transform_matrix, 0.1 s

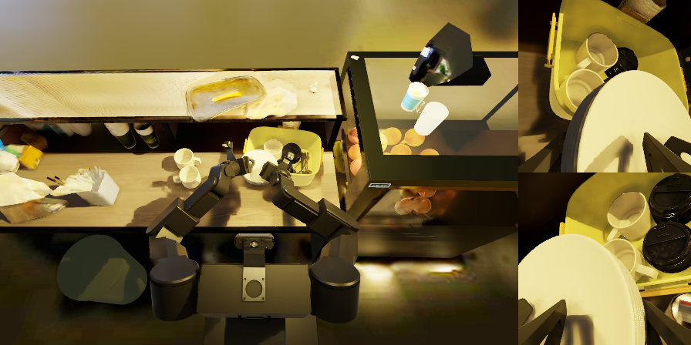R 504 -48 215, 74 23 -63, -19 -83 -53, 61. L 526 51 221, 61 -49 -62, -14 -84 53, 61. Camera -122 -27 1280, 50 2 -87, 1 -100 -2
right matrix: 0.641 -0.190 0.743 0.504 -0.514 -0.826 0.232 -0.048 0.570 -0.531 -0.627 0.215; gripper: 0.061
left matrix: 0.781 -0.136 0.610 0.526 0.238 -0.838 -0.492 0.051 0.578 0.529 -0.622 0.221; gripper: 0.061

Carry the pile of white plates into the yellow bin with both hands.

right matrix: 0.632 -0.175 0.755 0.538 -0.513 -0.825 0.239 -0.071 0.581 -0.538 -0.611 0.235; gripper: 0.060
left matrix: 0.788 -0.157 0.596 0.554 0.222 -0.829 -0.513 0.011 0.575 0.537 -0.618 0.236; gripper: 0.060
